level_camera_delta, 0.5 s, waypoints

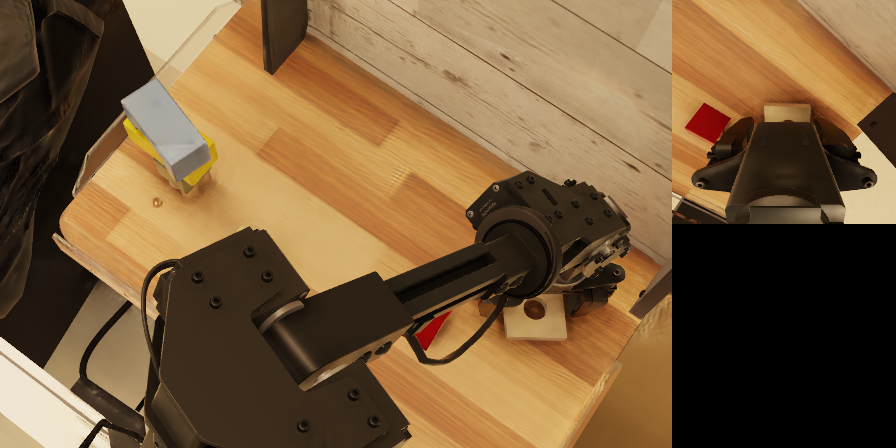R 140 741 203, 0 100 -1, 100 0 2, 55. Camera 767, 0 94 33, 100 0 0

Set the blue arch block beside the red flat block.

R497475501501499499501
